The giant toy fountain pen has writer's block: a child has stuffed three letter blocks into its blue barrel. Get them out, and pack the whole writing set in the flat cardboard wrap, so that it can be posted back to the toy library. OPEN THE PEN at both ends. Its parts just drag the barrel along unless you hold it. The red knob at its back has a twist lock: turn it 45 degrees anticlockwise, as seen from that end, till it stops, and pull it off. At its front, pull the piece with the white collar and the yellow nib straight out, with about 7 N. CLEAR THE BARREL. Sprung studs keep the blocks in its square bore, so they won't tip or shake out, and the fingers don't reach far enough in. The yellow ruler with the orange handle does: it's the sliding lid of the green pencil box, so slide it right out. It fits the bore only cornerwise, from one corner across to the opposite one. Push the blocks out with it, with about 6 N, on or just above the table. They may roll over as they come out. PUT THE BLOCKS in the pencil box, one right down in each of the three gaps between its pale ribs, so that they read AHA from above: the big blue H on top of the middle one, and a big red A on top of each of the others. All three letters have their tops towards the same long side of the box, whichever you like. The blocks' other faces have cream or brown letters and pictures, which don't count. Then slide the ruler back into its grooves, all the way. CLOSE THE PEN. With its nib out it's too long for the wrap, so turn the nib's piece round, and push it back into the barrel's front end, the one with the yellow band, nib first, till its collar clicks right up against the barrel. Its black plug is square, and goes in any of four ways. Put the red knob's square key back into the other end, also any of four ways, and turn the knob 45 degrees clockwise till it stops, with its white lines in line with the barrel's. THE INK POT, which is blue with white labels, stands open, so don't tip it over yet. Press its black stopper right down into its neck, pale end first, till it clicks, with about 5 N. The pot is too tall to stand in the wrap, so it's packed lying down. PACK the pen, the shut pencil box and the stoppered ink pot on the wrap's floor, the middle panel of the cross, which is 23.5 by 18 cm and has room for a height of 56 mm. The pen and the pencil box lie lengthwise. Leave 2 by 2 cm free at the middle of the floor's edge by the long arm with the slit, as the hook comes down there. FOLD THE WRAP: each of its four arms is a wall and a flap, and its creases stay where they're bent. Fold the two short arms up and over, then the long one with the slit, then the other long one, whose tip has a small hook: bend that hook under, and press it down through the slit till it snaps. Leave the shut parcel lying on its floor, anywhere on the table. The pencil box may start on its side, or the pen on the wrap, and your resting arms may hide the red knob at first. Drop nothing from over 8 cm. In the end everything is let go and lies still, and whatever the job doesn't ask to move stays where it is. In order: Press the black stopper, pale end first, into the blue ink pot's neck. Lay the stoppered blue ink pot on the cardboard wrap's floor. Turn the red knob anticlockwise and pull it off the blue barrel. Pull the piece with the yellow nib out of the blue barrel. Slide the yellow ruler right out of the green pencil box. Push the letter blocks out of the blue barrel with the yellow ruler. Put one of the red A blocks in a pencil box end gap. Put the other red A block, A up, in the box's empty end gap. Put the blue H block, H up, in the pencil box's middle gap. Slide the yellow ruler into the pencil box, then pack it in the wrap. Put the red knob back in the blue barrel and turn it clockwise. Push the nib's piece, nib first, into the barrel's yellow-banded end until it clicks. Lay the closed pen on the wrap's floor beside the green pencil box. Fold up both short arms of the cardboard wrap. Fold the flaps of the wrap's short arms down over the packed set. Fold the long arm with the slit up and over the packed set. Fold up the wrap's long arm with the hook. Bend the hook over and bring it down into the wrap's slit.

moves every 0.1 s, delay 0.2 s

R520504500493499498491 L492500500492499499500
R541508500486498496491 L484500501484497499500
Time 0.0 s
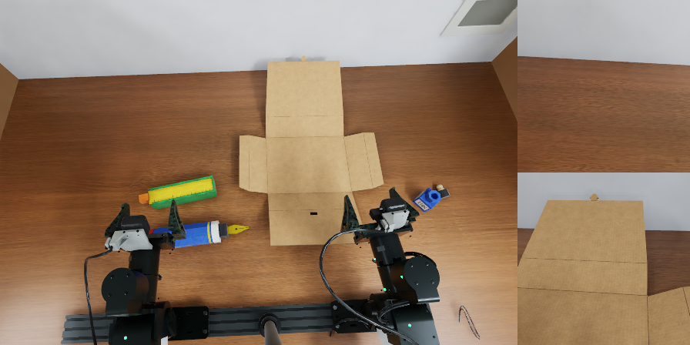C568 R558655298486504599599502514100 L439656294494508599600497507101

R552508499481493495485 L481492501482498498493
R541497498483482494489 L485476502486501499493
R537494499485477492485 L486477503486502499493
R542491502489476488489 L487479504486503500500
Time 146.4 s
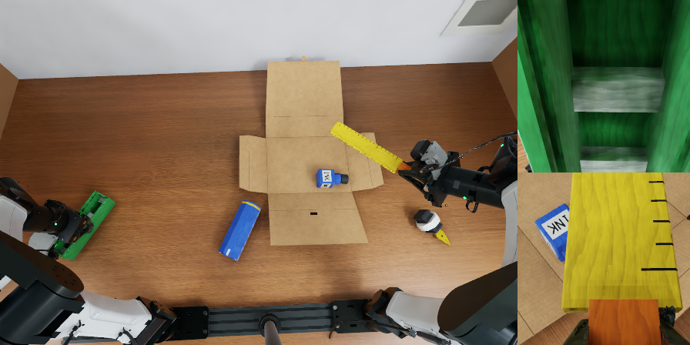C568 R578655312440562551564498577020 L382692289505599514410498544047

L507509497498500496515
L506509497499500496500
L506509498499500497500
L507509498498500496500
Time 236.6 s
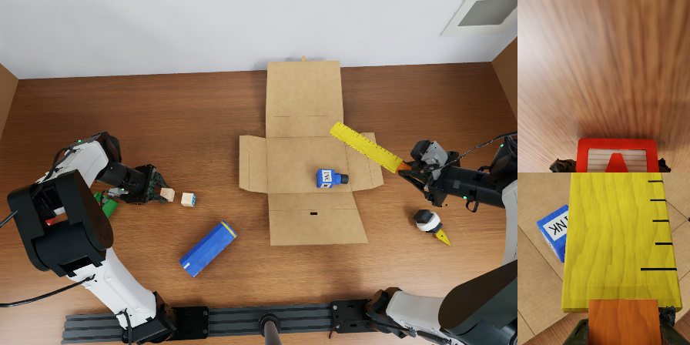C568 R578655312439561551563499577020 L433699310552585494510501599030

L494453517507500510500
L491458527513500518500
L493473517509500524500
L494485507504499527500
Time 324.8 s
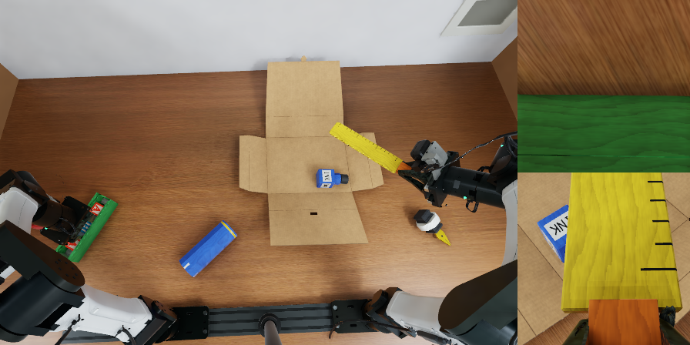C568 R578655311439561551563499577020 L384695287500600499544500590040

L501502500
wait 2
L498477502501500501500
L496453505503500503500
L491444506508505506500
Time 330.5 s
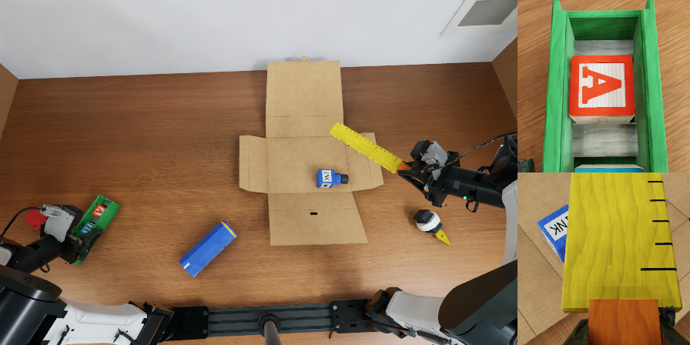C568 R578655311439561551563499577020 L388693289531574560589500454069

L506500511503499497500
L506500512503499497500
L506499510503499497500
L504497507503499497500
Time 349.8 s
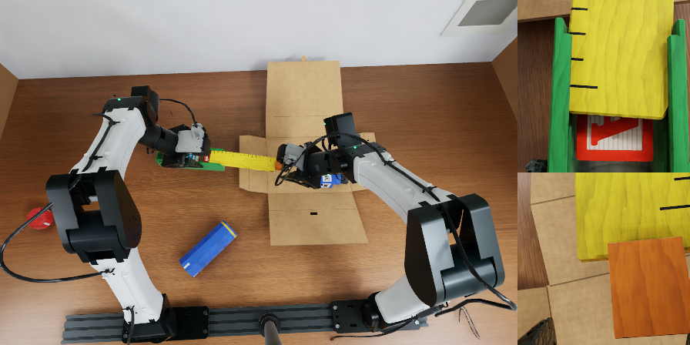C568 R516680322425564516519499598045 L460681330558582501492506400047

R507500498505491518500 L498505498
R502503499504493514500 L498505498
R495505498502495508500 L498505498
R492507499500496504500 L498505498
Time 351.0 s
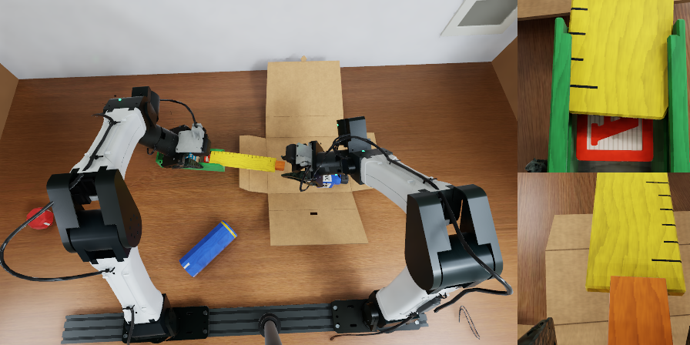C568 R513677322411544512509493599045 L460681330558582500493505400047

R499502509 L498503499
R499502509 L498503499
R499502509 L498503499
R499502509 L499503499
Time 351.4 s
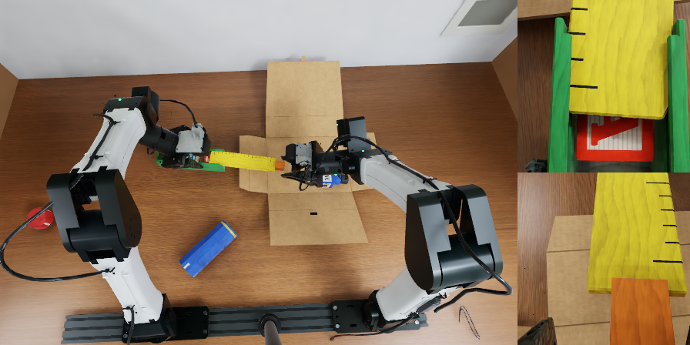C568 R513677322411544512510494599045 L460681330558582500493505400047

R499502508 L499503499
R499501506 L499502499
R500501504 L500502499
L500502499
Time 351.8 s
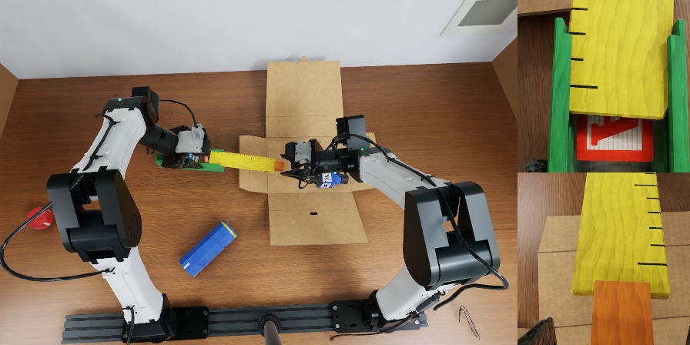C568 R513677324411544512510493599045 L460681330557582500493505400047

L500502499
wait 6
R498500501
R495501502500499499500
R493501503
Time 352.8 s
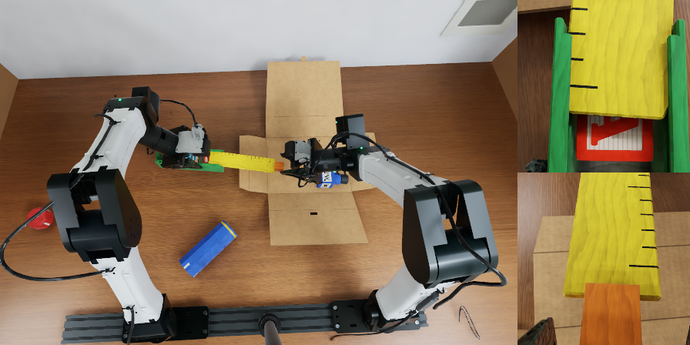C568 R513677325411544512510493599045 L460682330557582500493505400047

R492501503
R495502501499500499495
R498501500499500499495
R500501500500501499495
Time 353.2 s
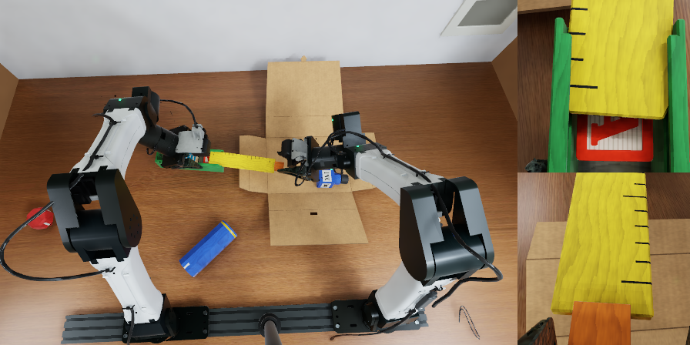C568 R511677326411545511508492599043 L460682330557582500493505400047

R500500500500501500495
R500501499499500500495
R500501497498500500495
R500501497499500500495
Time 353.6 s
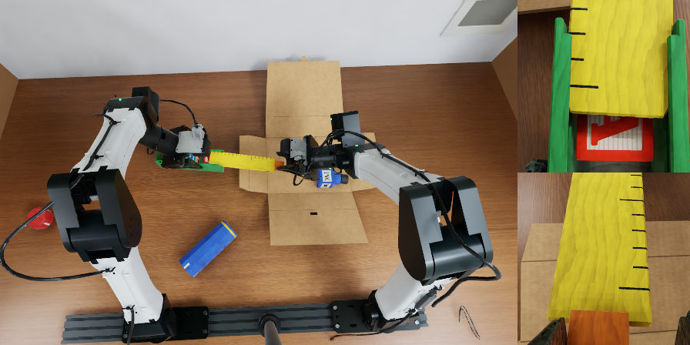C568 R510677326411545512509491599036 L460682330557582500493505400047

R500501497499500500495
R500501497499500500495
R500501497499500500495
R500501497499500500495
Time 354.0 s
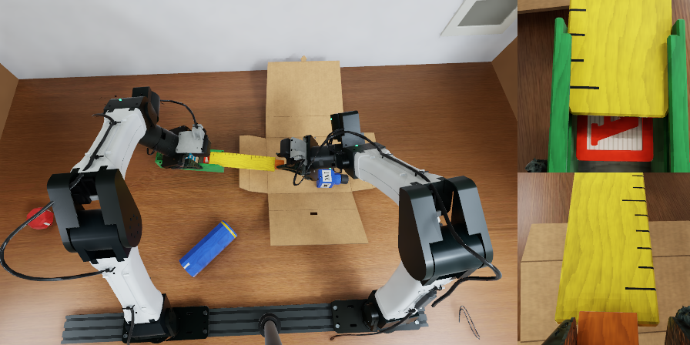C568 R510677326411545512509491599029 L460682330557582499493504400047

R500501497499500500495
R500502497499500500495
R500502497499500499495
R500501497499500499495
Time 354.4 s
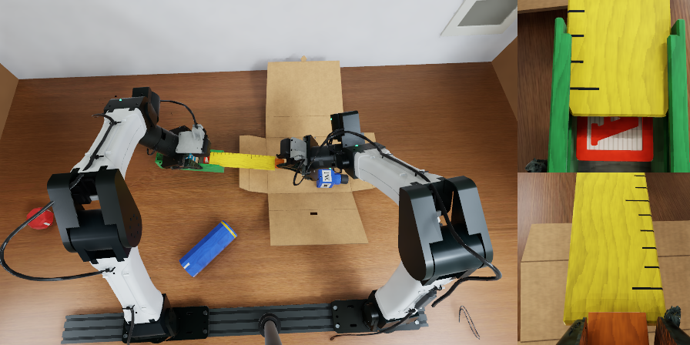C568 R510677326411545512509491599021 L460682330557582499493504400047

R500501498499500500495
R500501498499500500495
R500501498499500500495
R500501498499500500508
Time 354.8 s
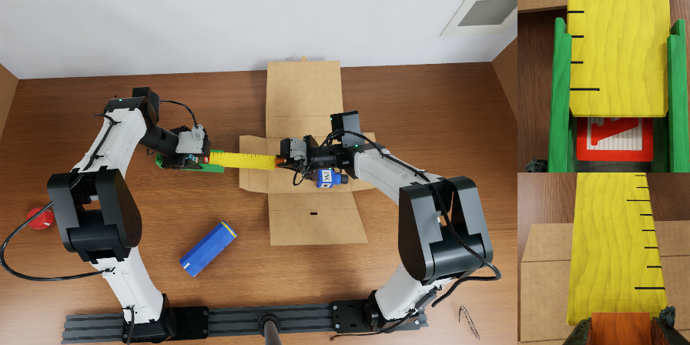C568 R510677326411545512509491599020 L460682330557582499493504400047

R500501498
R500501497
R500501498
R500501498
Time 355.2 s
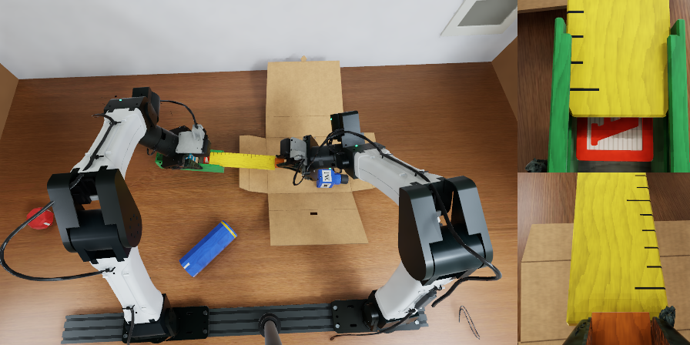C568 R510677326411545512509492599020 L460682330556583499492504400047

R500501498
R500501498
R500501498
R500501498
R500501498
R500501498
R500501498
R500501498
R499499498
R499497498500500499500
R498495498500501498500
R497494498
R497492499501501497500
R497490500502501497500 L501498501
R494491501503501498500 L501498501
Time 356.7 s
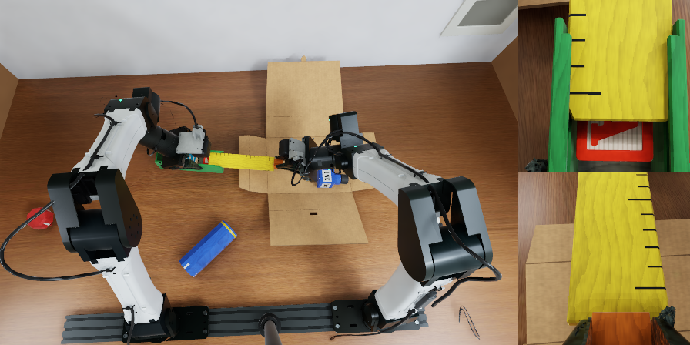C568 R510677325412546511510494599020 L460682330556583499492504400047

R491492502503500499500 L501498501
R493492502 L501498501
R493492502 L501498501
R491492502503500500500 L501498501
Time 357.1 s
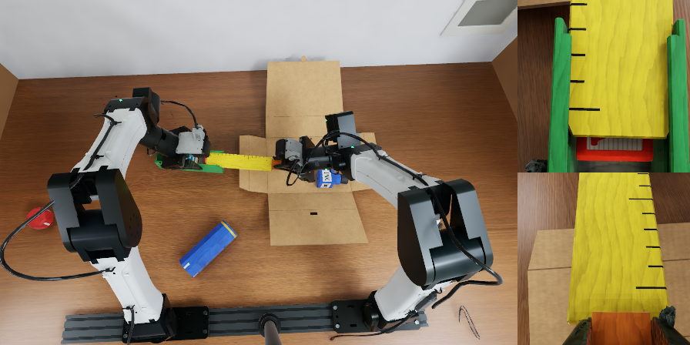C568 R508677325413548512510494599020 L460682330556583499492504400047

R492492503503500500500 L501498501
R492492502 L501498501
R492493502 L501498501
R492493503503500500500 L501498501
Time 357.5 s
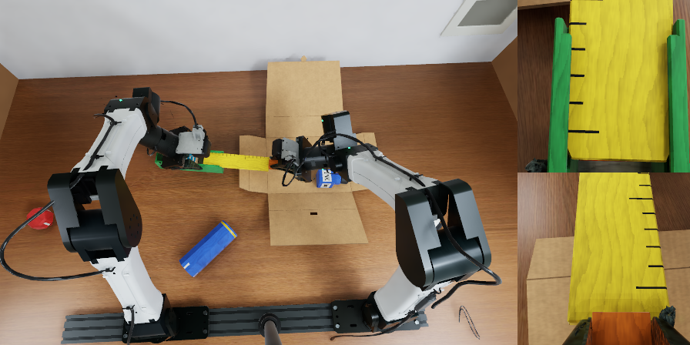C568 R506677325413548512510494599020 L460682330556583499492504400047

R495493502
R497493502
R498493502503499500500
R498493502503499500500
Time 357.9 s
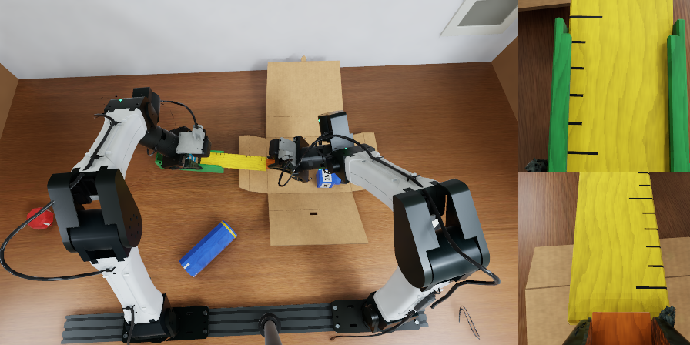C568 R505677325413548512511494599020 L460682330556583499492504400047

R498493503503499500500
R498493503503499500500
R498493503504499500500
R498493503503499500500
R498493503503499500500
R498493503503499500500
R498493503504499500500
R498493503503499500500
R498493503503499500500
R493493503503499500500
R487492504503499501500
R482492504503499501500
R480492504
R485493504
R486493505
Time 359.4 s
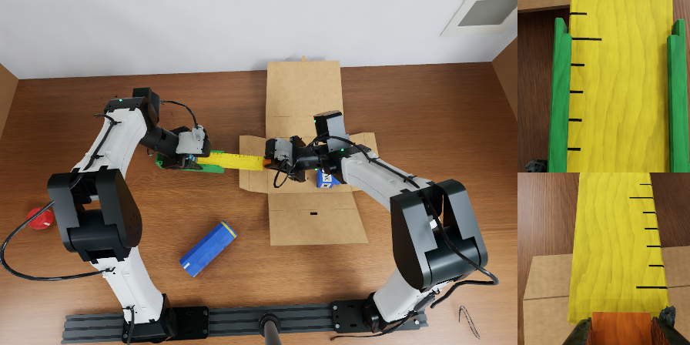C568 R501676325414549513511493599020 L460682330556583499492504400047

R485493505502499502500
R484493505502499502500
R486494505502498502500
R487494505501498502500
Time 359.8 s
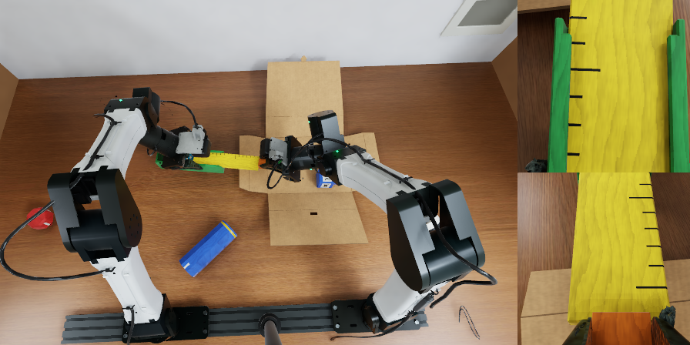C568 R499676325414549514512492599020 L460682330557582499492504400047

R485494505502498502500
R484494505502498502500
R486494505501498502500
R488494504501498502500
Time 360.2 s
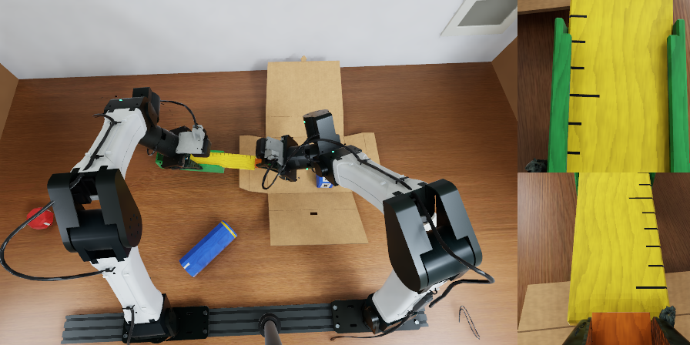C568 R497676326414549514512492599020 L460682330557582499492504400047

R491495504501498502500
R492495504501498502500
R492495504501498502500
R492495504501498502500
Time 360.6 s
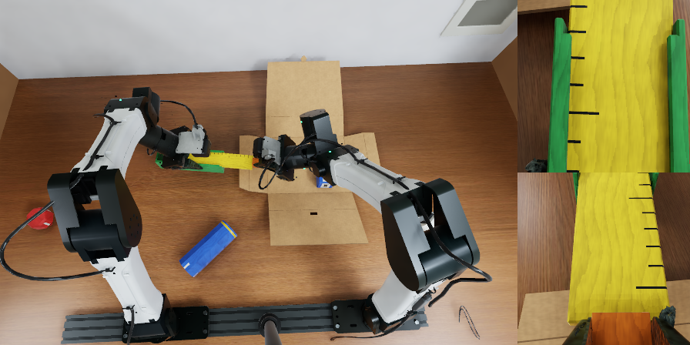C568 R496676326414549514512492599020 L460682330557582499492504400047

R492495504501498502500
R492495504501498502500
R495495503
R497496501
R498496501
R498496501
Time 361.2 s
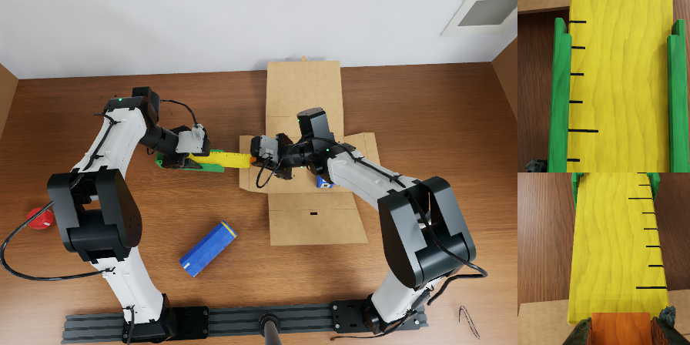C568 R494676327414549513511492599020 L460682330557582499493504400047

R498496501
R498496501
R499496501
R499496501
R500496500
R500496500
R500496500
R500497500
R493496501
R486496501
R480496502
R478496502
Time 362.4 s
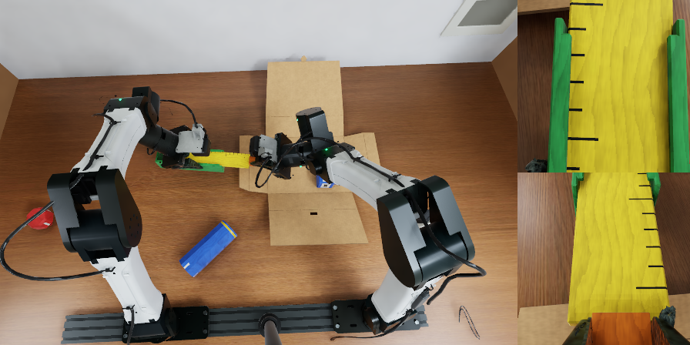C568 R492675327413548513510492599020 L460682330557582499493504400047

R478497502
R478497502
R485497501
R486497501501500501500 L499502499
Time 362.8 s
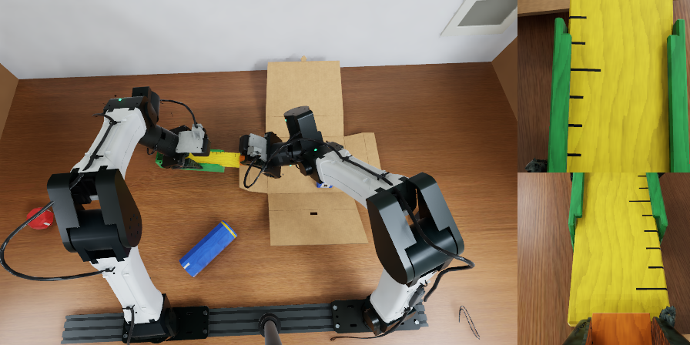C568 R486675327413548512510492599020 L460681330557582499493504400047

R487497501 L499502499
R486497501
R489497501
R490497501
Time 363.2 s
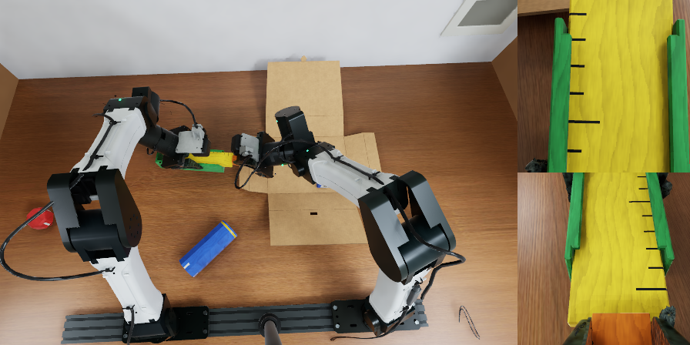C568 R482675328413548512510492599020 L460681330557582499492504400047

R490497501
R489497501
R489497501
R492497501
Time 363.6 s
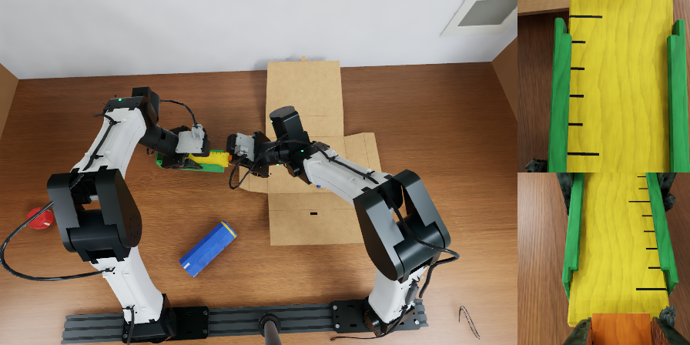C568 R479675328413548512510493599020 L460682330557582499492504400047

R495497501
R496496501
R497496501
R497496501
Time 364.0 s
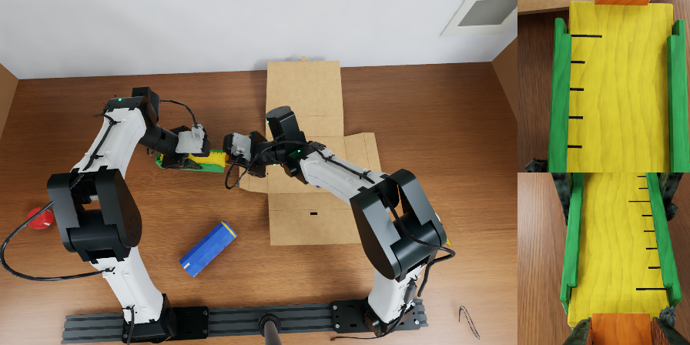C568 R477675328413548512510493599020 L460682330557582499492504400047

R497496501
R498496501
R498496501
R498496501
R498496501
R498496501
R498496501
R498496501
R496496501 L502499499
R494495501 L504499498499500499490
R493494501502499501500 L505498498
R491493501503499502500 L506498499499501498490
R490492500503498503500 L508497498499501497490
R489491500503498503500 L510496498500501496490
R490490499503498503500 L512496498500502496490
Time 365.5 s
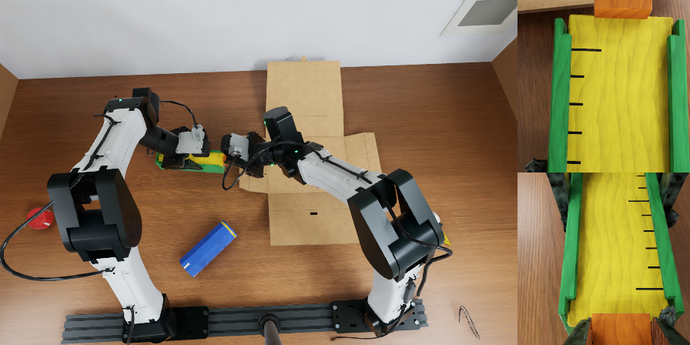C568 R476675328413548513510492599020 L460682330557582499493503400047

R489488498503497504500 L514495497499502495490
R489488498503497503500 L514495497499502495490
R490488498503497503500 L514495498499502495490
R492489499502498503500 L512495498500502496490
